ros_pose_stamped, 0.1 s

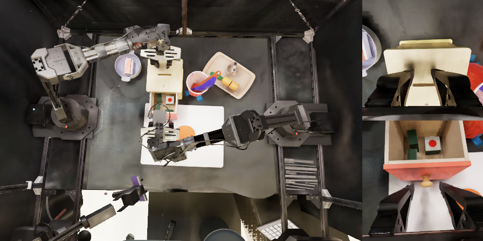R -19 71 62, 66 -2 -75, -2 -100 1, 46. L 209 78 120, 1 0 -100, -3 -100 0, 28. Camera -201 -18 1019, 20 1 -98, 3 -100 -1
right_pose: {position: {x: -0.0186, y: 0.0709, z: 0.0617}, orientation: {x: 0.935, y: -0.007, z: 0.354, w: 0.006}}
right_gripper: {position: 0.0457}
left_pose: {position: {x: 0.2095, y: 0.0784, z: 0.1204}, orientation: {x: 1.000, y: -0.013, z: 0.003, w: 0.001}}
left_gripper: {position: 0.0282}

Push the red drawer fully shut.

right_pose: {position: {x: 0.0109, y: 0.0703, z: 0.0627}, orientation: {x: 0.935, y: -0.006, z: 0.355, w: 0.006}}
right_gripper: {position: 0.0461}
left_pose: {position: {x: 0.2125, y: 0.0806, z: 0.1104}, orientation: {x: 1.000, y: -0.011, z: -0.002, w: -0.010}}
left_gripper: {position: 0.0276}
